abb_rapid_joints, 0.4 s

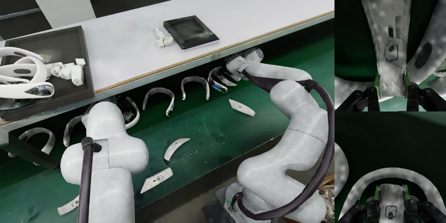R joints -59 66 40 -75 -9 151 -61, 743 -639 47, 54 21 -82, 40 -92 2, 40. L joints -25 51 21 -84 -52 121 -3, 675 69 26, -8 -43 -90, 42 -83 36, 40. Camera 84 86 952, 48 -23 -85, -43 -90 0
T_ROB_R: MoveAbsJ [-59.1,66.4,39.9,-75.0,-9.2,150.6,-61.4], vmax, fine, tool0;
T_ROB_R: g_MoveTo 40.2;
T_ROB_L: MoveAbsJ [-25.2,51.1,20.6,-84.4,-51.7,120.5,-2.6], vmax, fine, tool0;
T_ROB_L: g_MoveTo 40.3;

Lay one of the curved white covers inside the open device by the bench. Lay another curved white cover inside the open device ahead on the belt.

T_ROB_R: MoveAbsJ [-55.8,67.7,36.5,-71.2,-10.2,149.1,-58.3], vmax, fine, tool0;
T_ROB_R: g_MoveTo 30.5;
T_ROB_L: MoveAbsJ [-25.8,54.0,21.4,-80.1,-49.4,119.1,-5.8], vmax, fine, tool0;
T_ROB_L: g_MoveTo 30.5;
